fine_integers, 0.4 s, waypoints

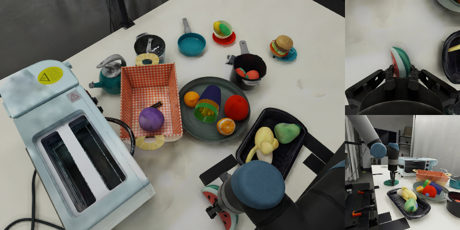R 370 99 21, 0 0 -100, -14 -99 0, 41. Camera 410 249 677, 35 -30 -89, -65 -76 0
37043,9867,2141,31305,-2243,-66,4092

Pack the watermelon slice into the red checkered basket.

37051,9882,2162,31346,-2144,-53,81
